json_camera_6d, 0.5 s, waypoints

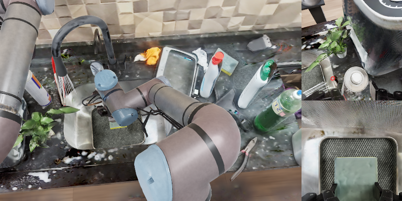R -148 65 1121, 1 44 90, -99 14 -6, 64. L -457 -128 893, -9 73 67, -97 -22 11, 50. Camera 1003, 0 -44 -90
{"right": {"position": [-0.148, 0.065, 1.121], "rotation": [0.155, 0.889, -0.431, -0.988, 0.143, -0.061], "gripper": 0.064}, "left": {"position": [-0.457, -0.128, 0.893], "rotation": [-0.230, 0.641, -0.732, -0.969, -0.222, 0.110], "gripper": 0.050}}

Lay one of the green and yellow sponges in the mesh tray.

{"right": {"position": [-0.223, 0.088, 1.227], "rotation": [0.173, 0.885, -0.432, -0.984, 0.170, -0.045], "gripper": 0.023}, "left": {"position": [-0.457, -0.128, 0.893], "rotation": [-0.230, 0.641, -0.732, -0.969, -0.222, 0.111], "gripper": 0.050}}
